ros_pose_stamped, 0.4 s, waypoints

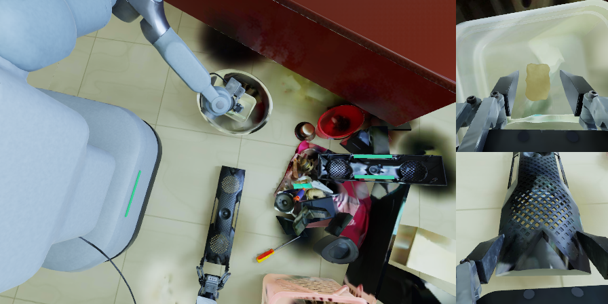R 363 -164 52, -3 80 -60, 100 5 3, 84. L 300 473 30, 17 39 -91, 91 -42 0, 48. Camera 357 65 1002, -5 19 -98, 97 23 0
right_pose: {position: {x: 0.3629, y: -0.1645, z: 0.0518}, orientation: {x: -0.610, y: -0.652, z: -0.318, w: 0.318}}
right_gripper: {position: 0.0837}
left_pose: {position: {x: 0.2997, y: 0.4730, z: 0.0304}, orientation: {x: -0.822, y: -0.526, z: -0.182, w: 0.119}}
left_gripper: {position: 0.0480}

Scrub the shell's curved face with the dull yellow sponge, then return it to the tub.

right_pose: {position: {x: 0.3525, y: -0.1728, z: 0.0417}, orientation: {x: -0.621, y: -0.651, z: -0.301, w: 0.315}}
right_gripper: {position: 0.0816}
left_pose: {position: {x: 0.2991, y: 0.4736, z: 0.0194}, orientation: {x: -0.826, y: -0.520, z: -0.183, w: 0.118}}
left_gripper: {position: 0.0466}
